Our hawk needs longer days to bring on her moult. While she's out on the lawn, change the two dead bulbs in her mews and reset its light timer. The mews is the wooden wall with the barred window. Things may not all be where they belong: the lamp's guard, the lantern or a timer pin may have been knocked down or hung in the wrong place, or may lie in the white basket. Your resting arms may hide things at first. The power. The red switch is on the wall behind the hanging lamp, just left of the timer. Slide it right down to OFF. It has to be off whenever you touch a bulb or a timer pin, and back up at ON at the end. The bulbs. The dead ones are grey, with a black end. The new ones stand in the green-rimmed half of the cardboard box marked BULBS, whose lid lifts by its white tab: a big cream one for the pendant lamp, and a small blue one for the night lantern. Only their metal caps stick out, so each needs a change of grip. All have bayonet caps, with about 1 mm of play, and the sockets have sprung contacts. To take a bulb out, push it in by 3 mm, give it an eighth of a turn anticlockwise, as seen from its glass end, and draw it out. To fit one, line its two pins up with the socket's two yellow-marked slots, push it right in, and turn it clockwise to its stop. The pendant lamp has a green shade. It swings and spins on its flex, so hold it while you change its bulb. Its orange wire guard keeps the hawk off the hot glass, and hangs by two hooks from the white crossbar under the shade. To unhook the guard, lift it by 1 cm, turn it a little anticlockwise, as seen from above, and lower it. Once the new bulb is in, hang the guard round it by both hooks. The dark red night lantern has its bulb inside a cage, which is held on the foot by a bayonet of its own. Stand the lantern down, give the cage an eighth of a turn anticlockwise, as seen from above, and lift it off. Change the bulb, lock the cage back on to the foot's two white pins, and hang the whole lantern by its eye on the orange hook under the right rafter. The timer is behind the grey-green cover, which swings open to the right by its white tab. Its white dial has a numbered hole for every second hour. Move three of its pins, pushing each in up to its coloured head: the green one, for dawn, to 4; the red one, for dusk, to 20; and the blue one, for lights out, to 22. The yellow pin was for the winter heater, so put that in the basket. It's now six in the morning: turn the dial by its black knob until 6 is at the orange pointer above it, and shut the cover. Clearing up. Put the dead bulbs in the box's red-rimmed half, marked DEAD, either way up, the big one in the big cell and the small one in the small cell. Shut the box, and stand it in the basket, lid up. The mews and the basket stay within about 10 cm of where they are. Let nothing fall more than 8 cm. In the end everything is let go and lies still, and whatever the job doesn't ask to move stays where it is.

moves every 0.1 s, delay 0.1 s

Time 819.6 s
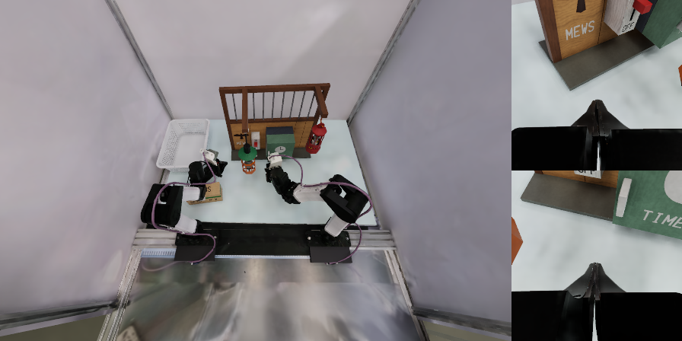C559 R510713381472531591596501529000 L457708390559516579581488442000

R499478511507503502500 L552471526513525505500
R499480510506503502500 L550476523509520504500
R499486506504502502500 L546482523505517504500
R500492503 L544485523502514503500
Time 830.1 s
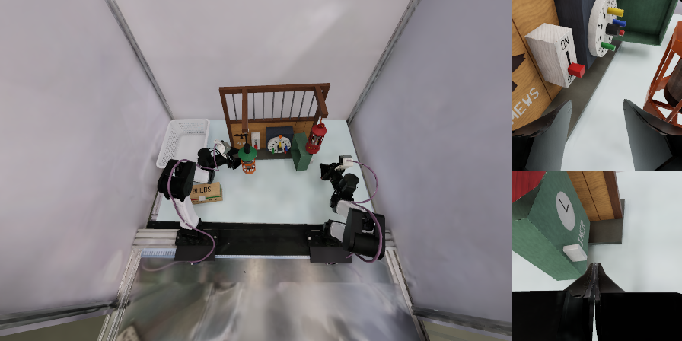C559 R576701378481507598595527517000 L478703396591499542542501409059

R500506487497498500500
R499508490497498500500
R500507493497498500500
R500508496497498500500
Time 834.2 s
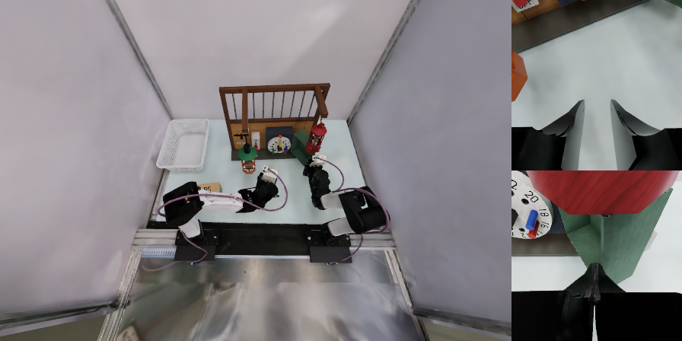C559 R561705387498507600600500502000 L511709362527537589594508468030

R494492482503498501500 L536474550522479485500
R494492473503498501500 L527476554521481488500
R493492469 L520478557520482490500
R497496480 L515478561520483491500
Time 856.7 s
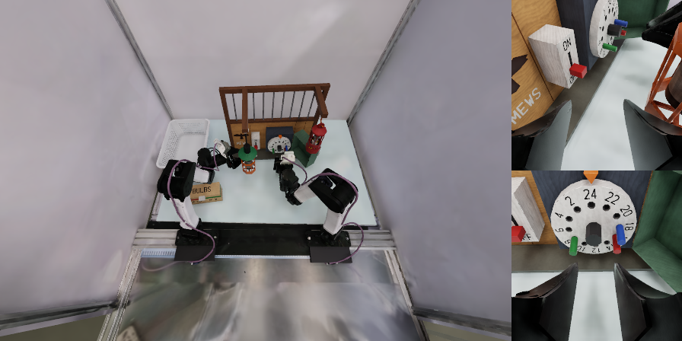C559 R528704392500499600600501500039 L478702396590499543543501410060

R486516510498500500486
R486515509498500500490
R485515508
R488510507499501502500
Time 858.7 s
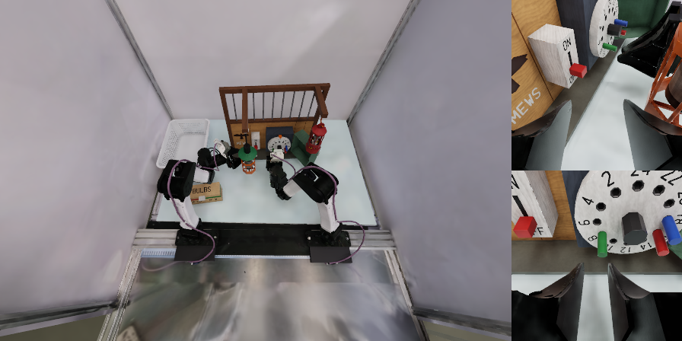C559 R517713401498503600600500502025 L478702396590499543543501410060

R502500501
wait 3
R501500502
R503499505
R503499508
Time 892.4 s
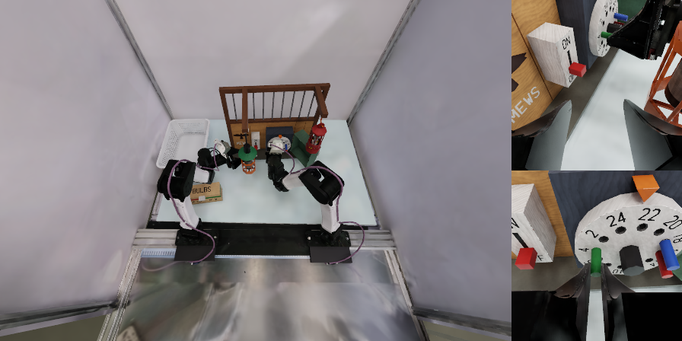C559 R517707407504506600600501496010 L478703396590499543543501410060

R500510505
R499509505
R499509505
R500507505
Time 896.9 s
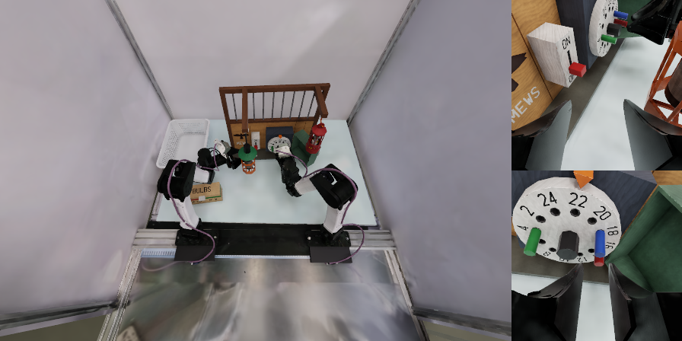C559 R534705402501504600595468500027 L478703396590499543543501410060

R500491501
R501491500
R501491500
R501491500
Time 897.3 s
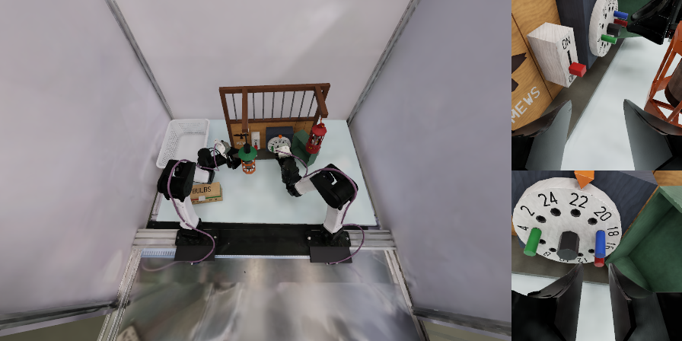C559 R534705402500504600595467501027 L478703396590499543543501410060

R501492500
R501493500
R500495500
hold
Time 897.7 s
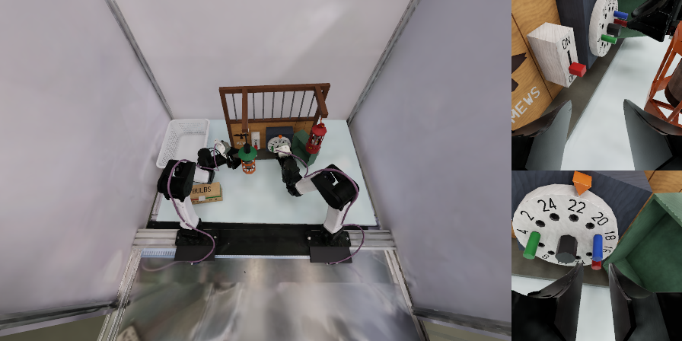C559 R534703402500503600594467501027 L478703396590499543543501410060

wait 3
R500500501
R500499503
R500499506
R500499509
R499499511
R499501511
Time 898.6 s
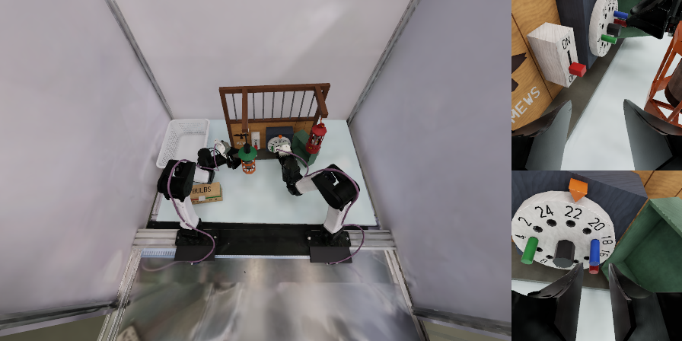C559 R535702403501501600595467500027 L478703396590499543543501410060

R498506511
R498510511
R498513509497500498500
R498516506496500497500
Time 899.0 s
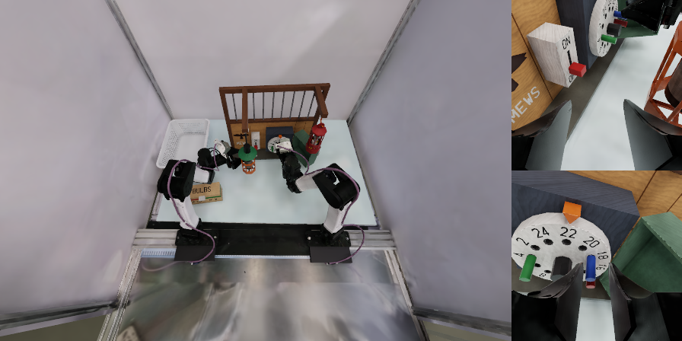C559 R535698407501498600595469499027 L478703396590499543543501410060

R499517503496500497500
R499516502496500497500
R499515502496500497500
R499515502496500497500
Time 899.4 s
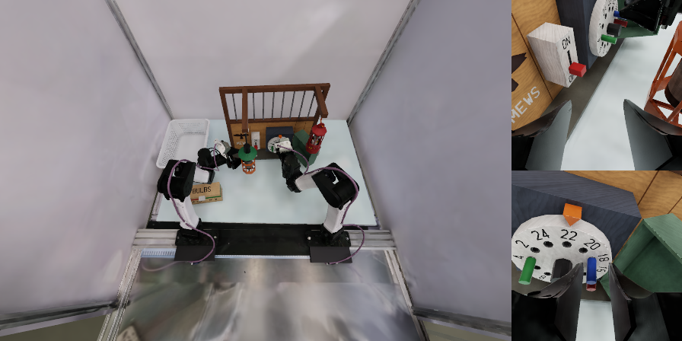C559 R535699407501499600595469499027 L478703396590499543543501410060

R499514502496500497500
R500510501497500498500
R500504500
hold
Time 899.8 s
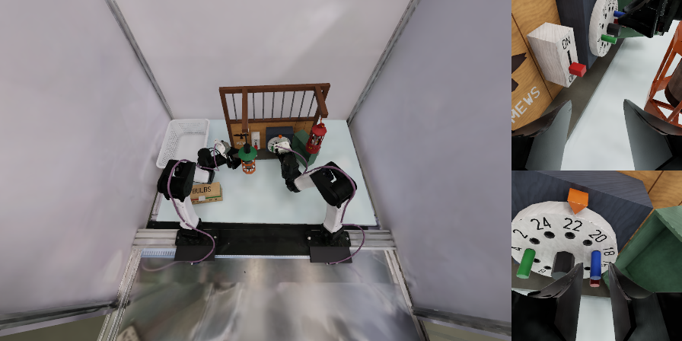C559 R534702407501502600594467500027 L478703396590499543543501410060

hold
hold
hold
hold
R500498500501500501472
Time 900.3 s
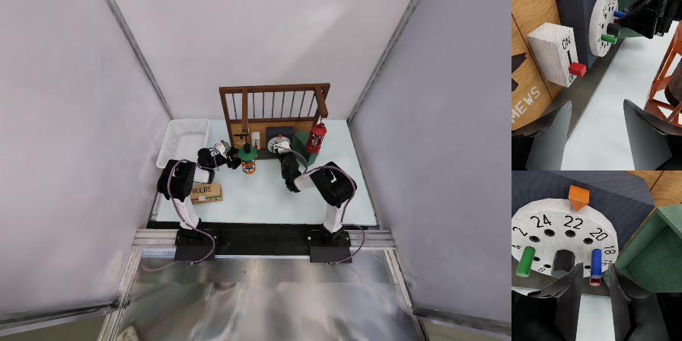C559 R534703407501503600594466500027 L478703396590499543543501410060

R500498500501500501472
R500498500501500501482
R500499500501500501490
R500498500501500501490
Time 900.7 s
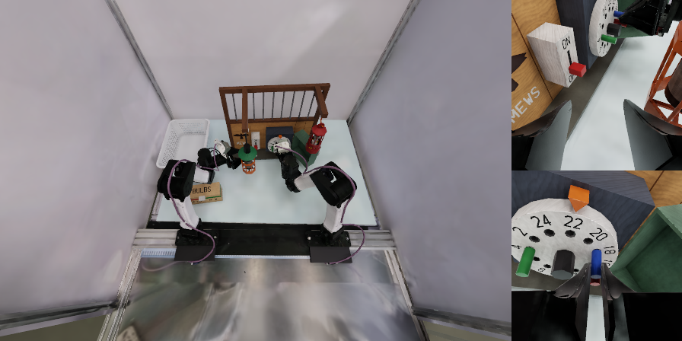C559 R534703407501503600594466500011 L478703396590499543543501410060

R500498500501500501490
R500499495
R500499490
R500499487
R500499487
R501499485
R502499483
R502499481
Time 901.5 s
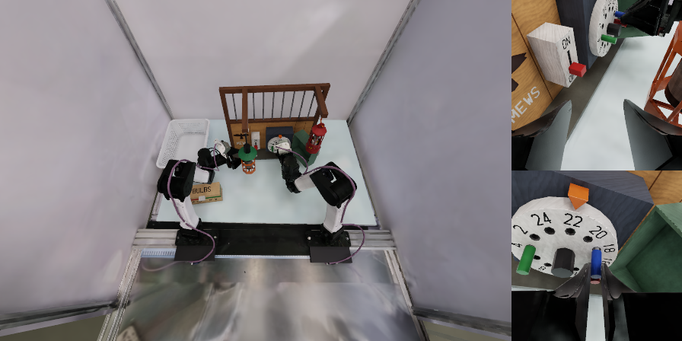C559 R534703406500502600594467500011 L478703396590499543543501410060

R502499481
R502499482
R502499485
R502498488
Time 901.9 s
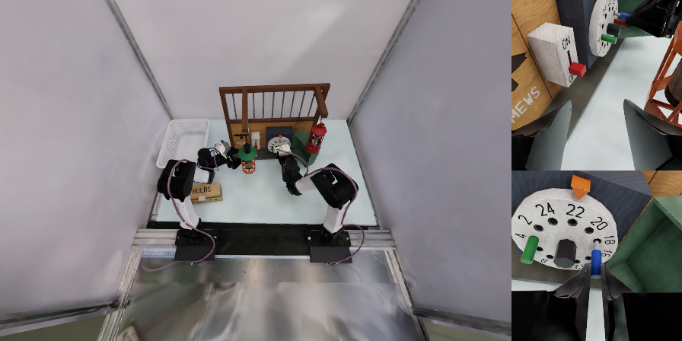C559 R534703403500502600594467501011 L478703396590499543543501410060

R502498490
R502498491
R502498491
R502498491
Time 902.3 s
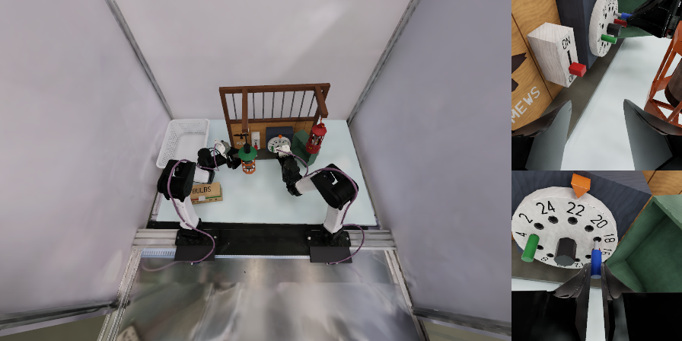C559 R534703403500502600594467501011 L478703396590499543543501410060

R502498492
R501498495
R501499498
hold
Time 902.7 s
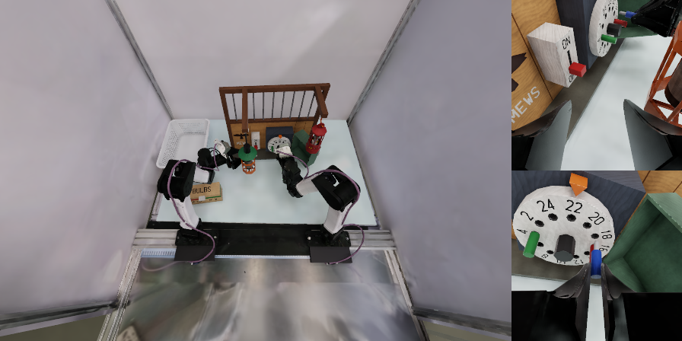C559 R535702401501501600594467500011 L478703396590499543543501410060

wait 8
R495499500498499504490
R491497499497499509490
R487494499496499514490
R484491500496499517490
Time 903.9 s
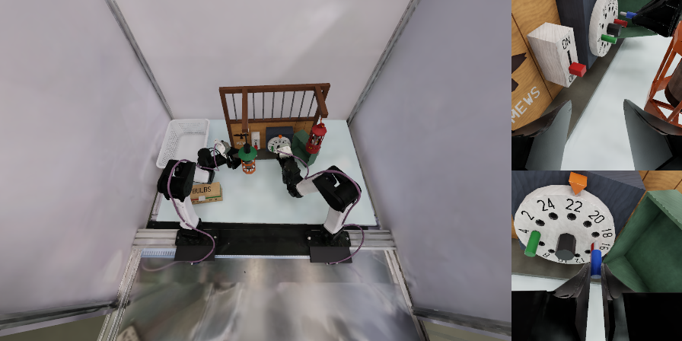C559 R534702400501503600595470500011 L478703396590499543543501410060

R484490502496499519490
R483488504496500520490
R483487505496500520490
R481487505496500519490
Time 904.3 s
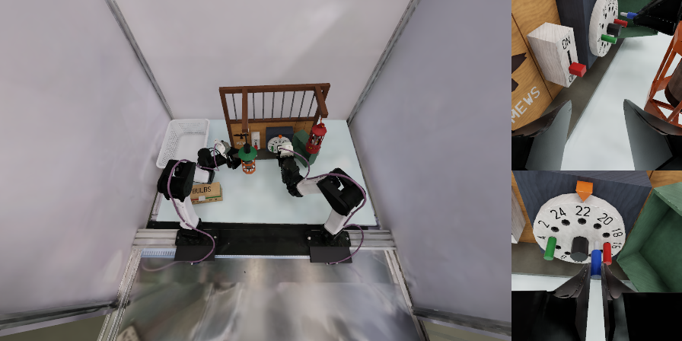C559 R531701399499506600599486502011 L478703396590499543543501410060

R485490507497500515490
R489492509498500510490
R493494512499500506490
R495494514500500504490
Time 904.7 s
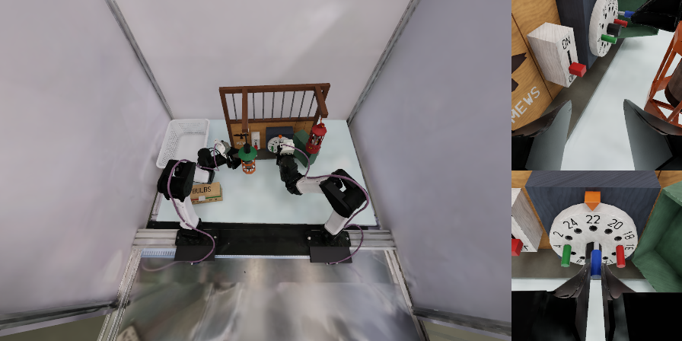C559 R528699400498509600600498502011 L478703396590499543543501410060

R495494513
R495497511
R496500509
R497501509
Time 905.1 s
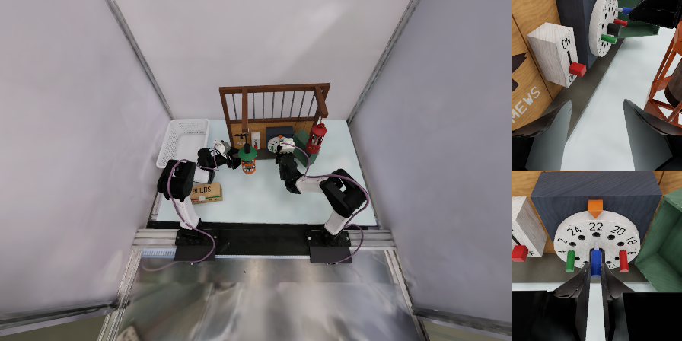C559 R527697400498508600600501502011 L478703396590499543543501410060

R497501509
R497501509
R498501508
R500503505
R501503502
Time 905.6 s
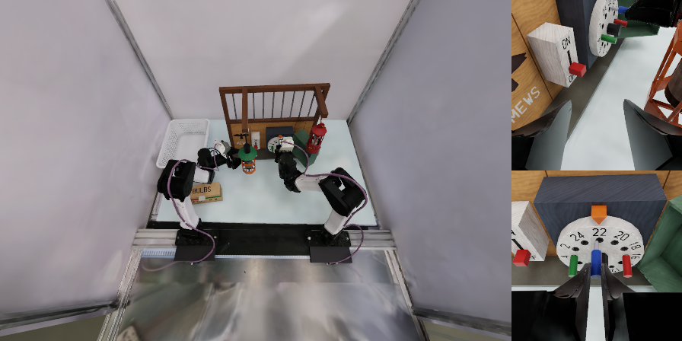C559 R526697403498508600600501502011 L478703396590499543543501410060

hold
hold
hold
hold
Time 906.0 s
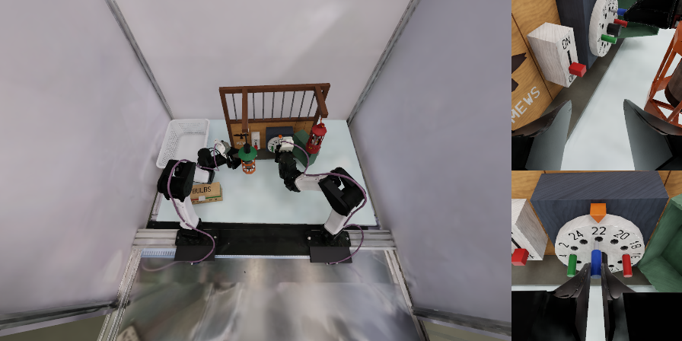C559 R526698403498509600600501502011 L478703396590499543543501410060

R501499500
R502500500
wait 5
R500500501
R499501502499499500490
R499501503
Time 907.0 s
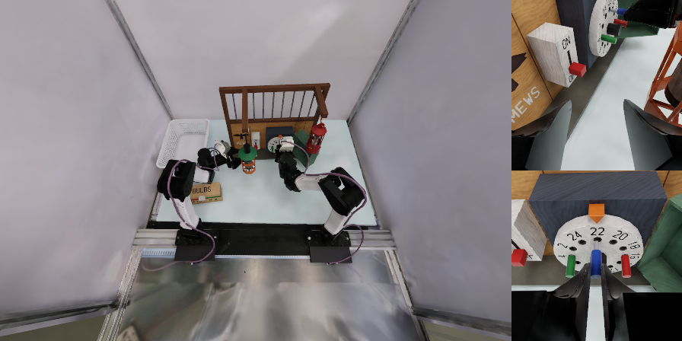C559 R526698403498509600600501502011 L478703396590499543543501410060

R500501504
R499500504
R499500504498499500490
R499500504
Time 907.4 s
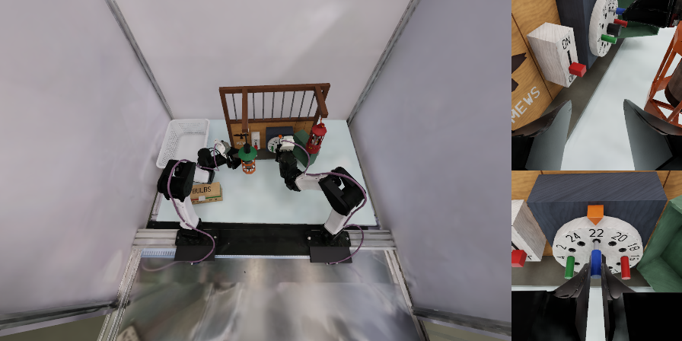C559 R527698404497509600600501503011 L478703396590499543543501410060

R500499504
R500499503
R499499502
hold
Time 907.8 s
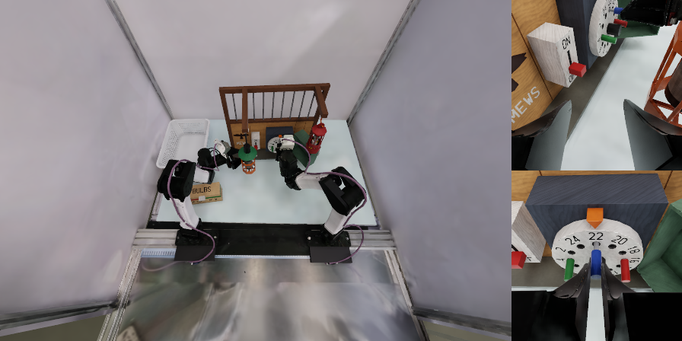C559 R527698405497510599600501503011 L478703396590499543543501410060

hold
hold
R499499504
R499499506
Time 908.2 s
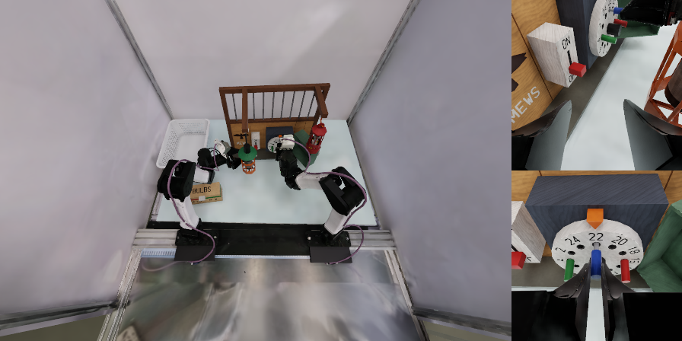C559 R527698405496511599600501503011 L478703396590499543543501410060

R499499507
R499500508
R499500509
R499500508
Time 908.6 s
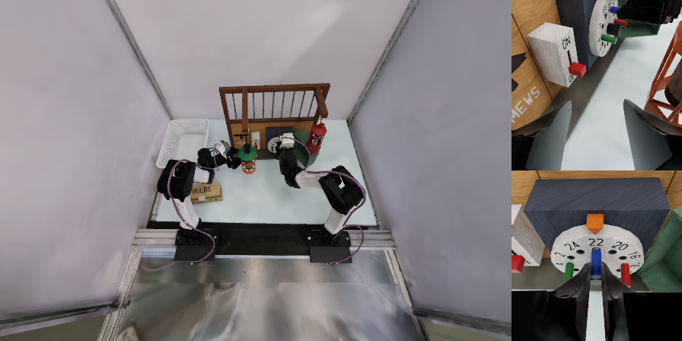C559 R527698407496511599600501503011 L478703396590499543543501410060

R499500505
R499500504
R499500504
R499500504
R500500504
R499499504
R499500504
R499500504
R499500504
R499499504
R499499504
R499499504
R499500504
R500500502
R500500501
R500500501500500500518
R500500501500500500518
R500500501500500500516
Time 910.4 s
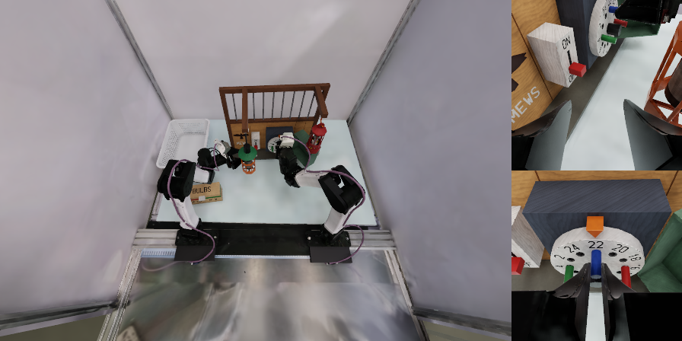C559 R527697408496511599600501504026 L478703396590499543543501410060

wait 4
R500502490
R500502481
R500502472
R502502465
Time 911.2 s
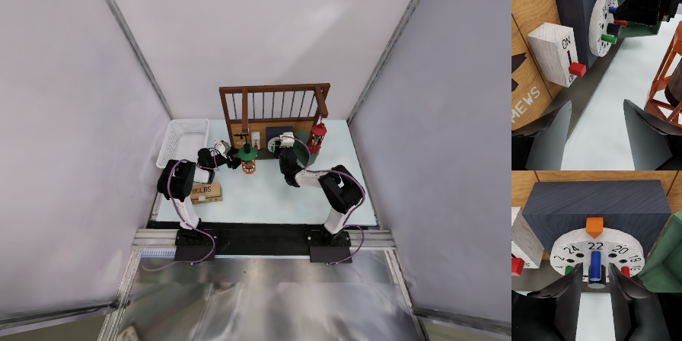C559 R527698407496512599600501504028 L478703396590499543543501410060

R511505472504502501500
R519509483507503501500
R526515492508504501500
R521510496507504501500
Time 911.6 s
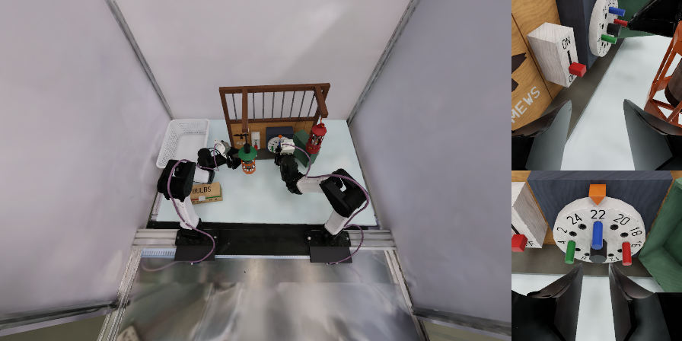C559 R527702400495511599600501505028 L478703396590499543543501410060

R519508499506503500500
R515503499507502500500
R515506499506502500500
R515510498505501498500
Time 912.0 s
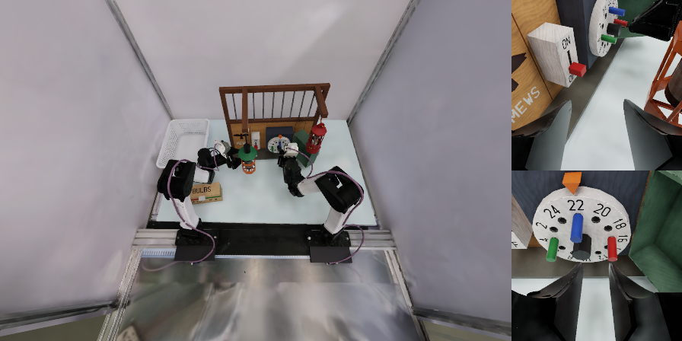C559 R532705400498507600600503502028 L478703396590499543543501410060

R513509497504501498500
R510504496504500498500
R507500498503500499500
R505500500503500498500
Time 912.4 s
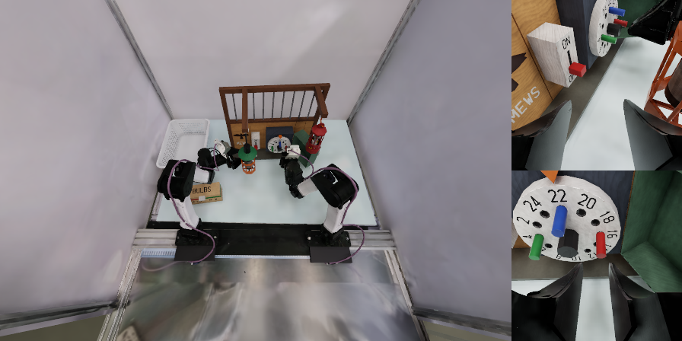C559 R535708401500504600600503500028 L478703396590499543543500410060

R505501503
R504502503
R503499502
R501495501
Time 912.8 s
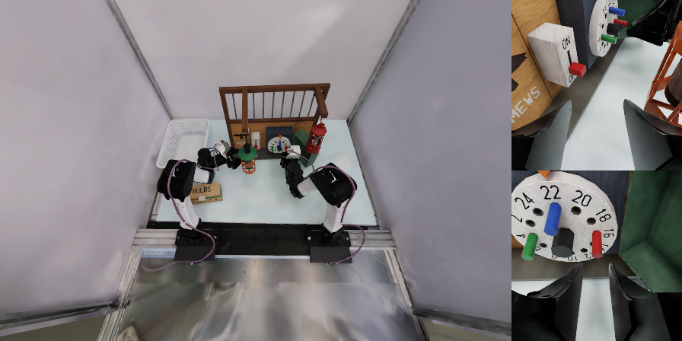C559 R536709402500504600600502500028 L478703396590499543543500410060

R500494500
R500494500
R500494500
R500495500
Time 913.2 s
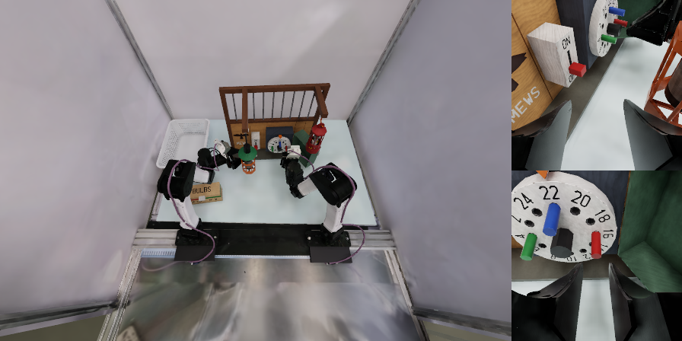C559 R536709402500504600600501500028 L478703396590499543543500410060

R501497500
R501498499
hold
hold
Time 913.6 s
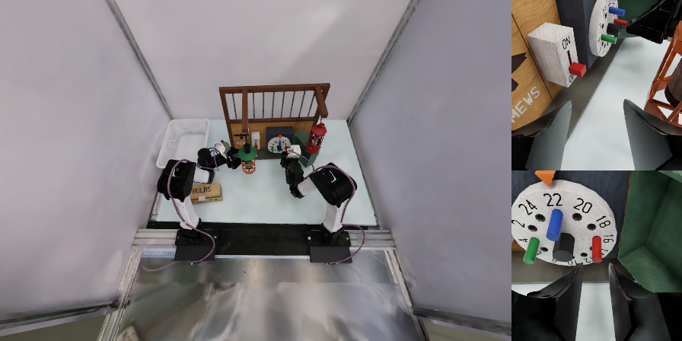C559 R536707402500502600600501500028 L478703396590499543543500410060

R501502499
R501502499
R501502499
R501502499
R501502499
R501502499
hold
R501502501
R501502502
R500502506
R499502508
R498502510
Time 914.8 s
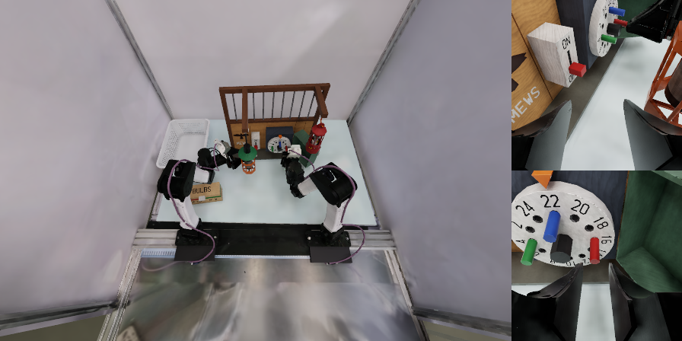C559 R537708403500502600600501500028 L478703396590499543543500410060

R497501512
R496498514
R496497515
R496498512
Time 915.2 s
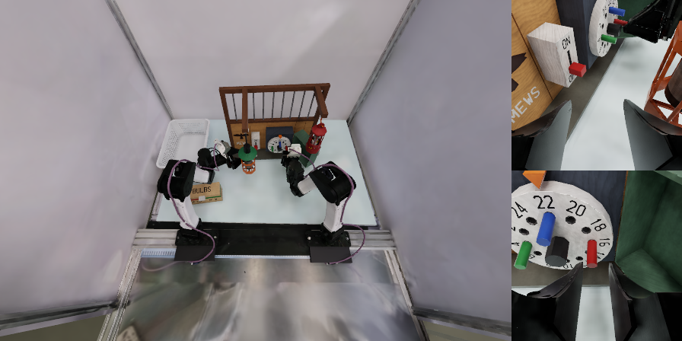C559 R537708405500502600600501500028 L478703396590499543543500410060

R496500508
R496501505
R496501504
R496501504
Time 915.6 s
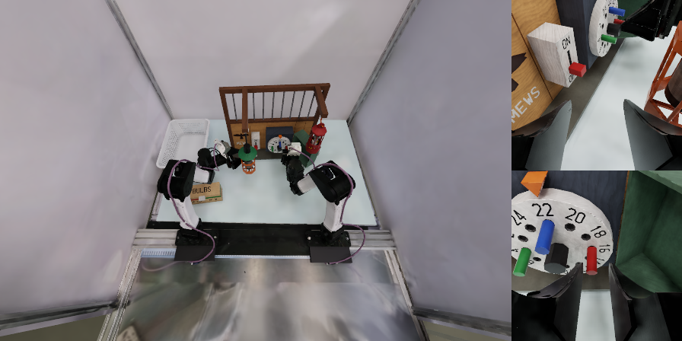C559 R537708406500501600600501500028 L478703396590499543543500410060

R496501504
R496501504
R497500503
R498500501
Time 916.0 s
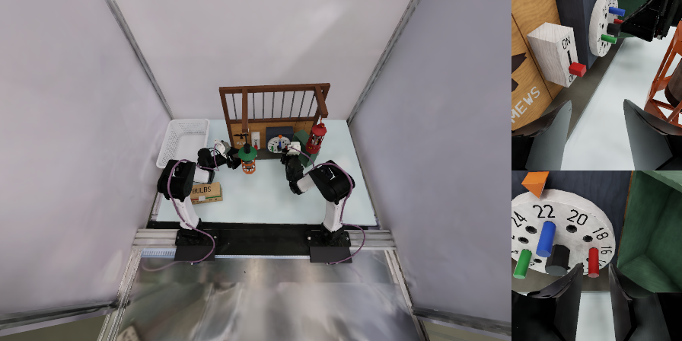C559 R537708407500502600600501500028 L478703396590499543543500410060

hold
hold
hold
hold
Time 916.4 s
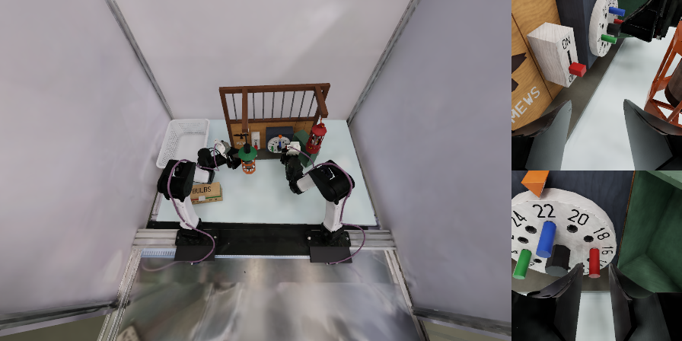C559 R536708407500502600600500500028 L478703396590499543543500410060

R499499500500499501472
R499499500500499501472
R499499500500500501482
R500499500500500500490
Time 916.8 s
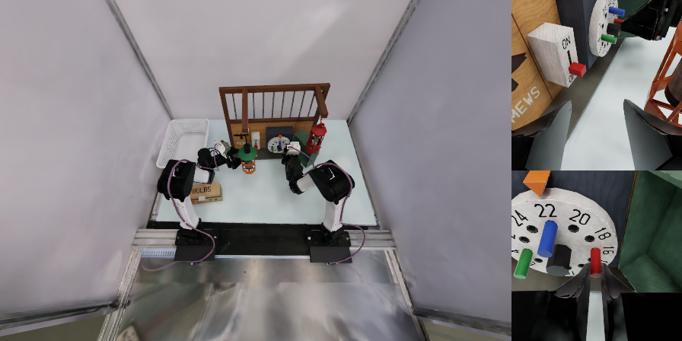C559 R536708407499502600600500501010 L478703396590499543543500410060

R500499500500500500490
R500499500500500500490
R500499494
R501499490
R501499486
R503500487
R503500485
R503499484
R502499482
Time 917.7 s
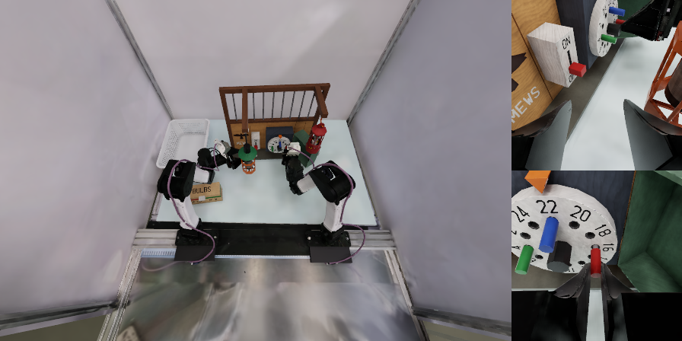C559 R536708406499503600600500501010 L478703396590499543543500410060

R503499481
R502499483
R503498487
R504495491502502502490
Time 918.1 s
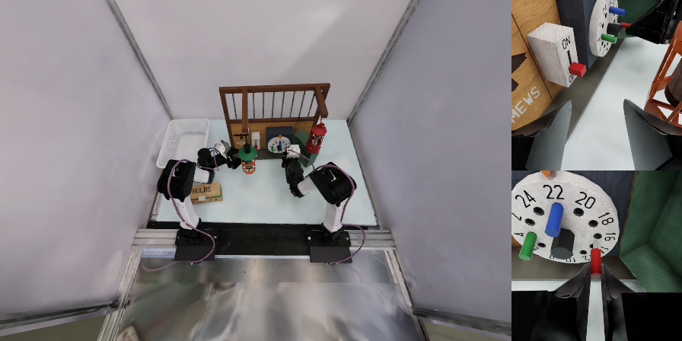C559 R536710403498504600600499502010 L478703396590499543543500410060

R505493492502502502490
R505493493502502502490
R504493494502502502490
R502494497502501502490
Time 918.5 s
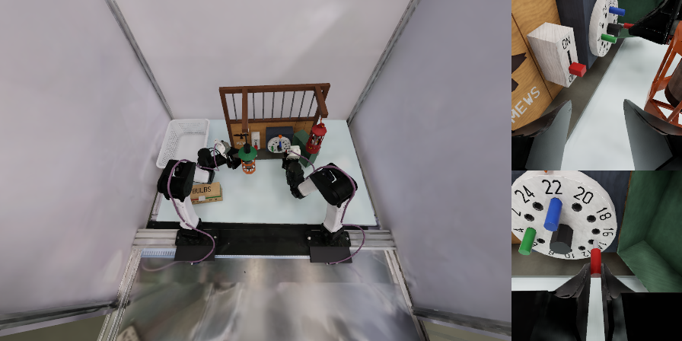C559 R536709401499504600600500501010 L478703396590499543543500410060

R501498498
hold
hold
hold
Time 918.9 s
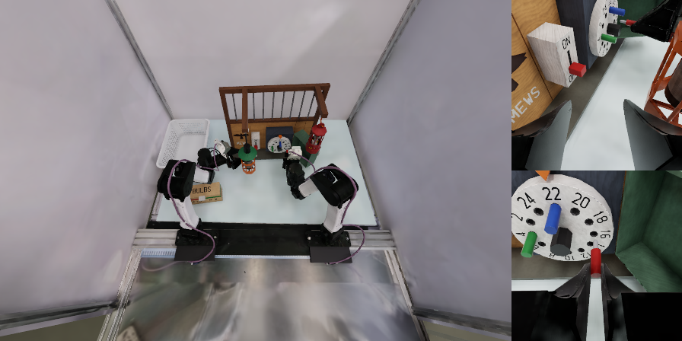C559 R537708401500502600600501500010 L478703396590499543543500410060

hold
R497497500499500502490
R495493500498500504490
R493489500497500506490
R491488500496500507490
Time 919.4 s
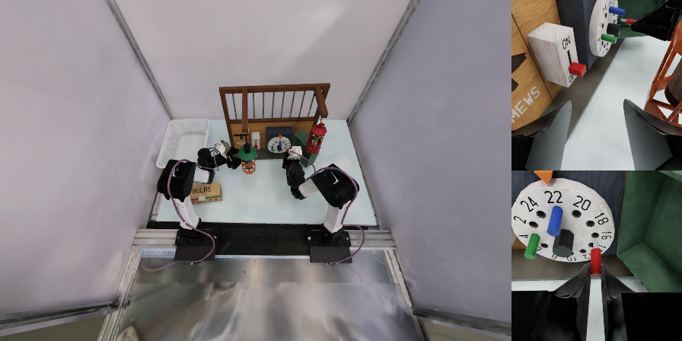C559 R536707400499502600600504501010 L478703396590499543543500410060

R491489501496500507490
R489490503495500507490
R489489504495500508490
R489488504495500508490
